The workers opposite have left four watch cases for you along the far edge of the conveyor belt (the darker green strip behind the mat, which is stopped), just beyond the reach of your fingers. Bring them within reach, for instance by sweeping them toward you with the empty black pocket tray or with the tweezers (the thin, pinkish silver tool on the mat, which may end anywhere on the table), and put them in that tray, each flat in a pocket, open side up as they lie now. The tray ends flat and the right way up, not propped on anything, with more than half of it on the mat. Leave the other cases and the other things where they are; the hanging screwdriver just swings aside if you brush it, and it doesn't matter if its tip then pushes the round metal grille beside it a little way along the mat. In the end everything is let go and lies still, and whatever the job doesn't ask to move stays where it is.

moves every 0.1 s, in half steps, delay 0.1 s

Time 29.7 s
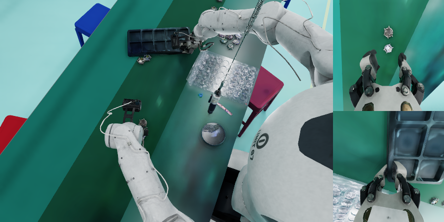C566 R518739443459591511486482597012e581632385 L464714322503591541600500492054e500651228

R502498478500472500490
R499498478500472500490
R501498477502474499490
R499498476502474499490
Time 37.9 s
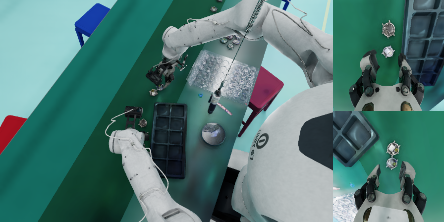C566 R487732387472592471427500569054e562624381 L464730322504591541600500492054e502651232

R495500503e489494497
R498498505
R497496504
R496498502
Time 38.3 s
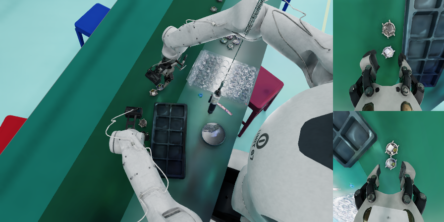C566 R487732387472591471428500569054e561624380 L464730322504591541600500492054e502651232

R496498502
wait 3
R500510500 L500508500
R500520500 L500518500
R504534498 L499530498
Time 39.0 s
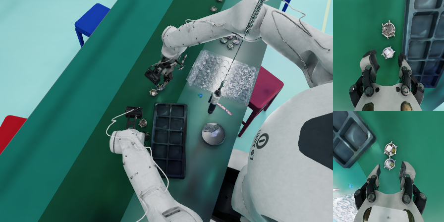C566 R486733388471591471428500569054e560625379 L464732322504591541600500492054e502651233

R506540499 L499536498
R506538499 L501532497
R506532499 L501526497
R506518499501502497460 L500514500500498500460
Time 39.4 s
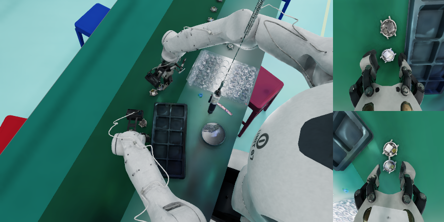C566 R486739387471591471428500569054e558630375 L464738322504591541600500492054e503650236

R506508499501502497460 L499504498500498500460
R502502499500500500460 L500500500500500500460
R499500498500500500466 L499500498500500500460
R500500500500500500467 L499502498500500500460
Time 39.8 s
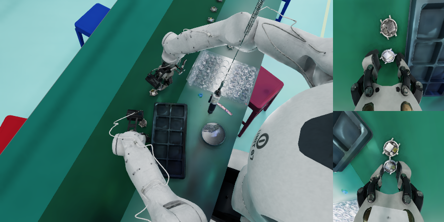C566 R487740387472592471428500570035e557631375 L464738322503591541600500492044e503650237

R500500500500500500467
R500488500 L501494497
R502474499 L500484500
R502460492499494503490 L503470496
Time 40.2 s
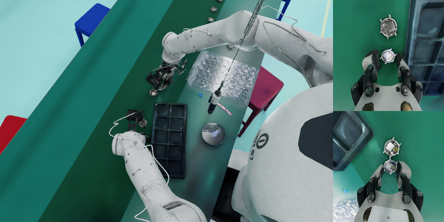C566 R487738387473592472428500570035e559628377 L464737322503591541600500492044e503651235

R507454483499490503490 L503460494
R520472465500480500490 L515470481
R528490451500470500490 L524482469
R535500443499466498490 L535498450
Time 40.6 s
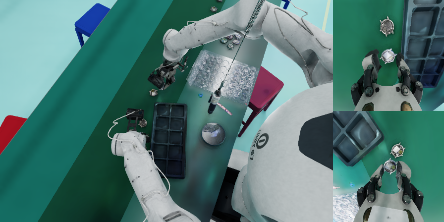C566 R491733380476592468419500559035e562622381 L467731318503591541600500492044e503654227

R536500445500468500490 L538502444
R522500461500480500490 L529504457
R525500462499478498490 L529502457
R530500455500470500490 L535500447
